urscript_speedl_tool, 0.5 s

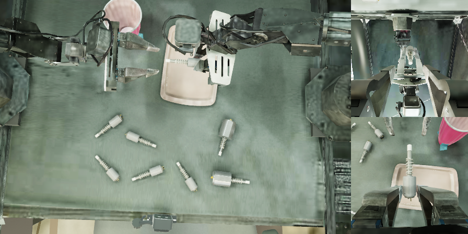R 51 758 268, -47 89 1, 4 0 100, 21. L -45 746 270, 99 14 -3, 3 0 100, 43. Camera 930, 0 98 19, 100 0 0

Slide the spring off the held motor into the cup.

speedl(in_tool([0.001, 0.000, -0.001, 0.00, 0.00, 0.01]), a=5) # right
rq_move(213) # right
speedl(in_tool([-0.001, 0.000, 0.067, 0.00, -0.01, 0.00]), a=5) # left
rq_move(46) # left
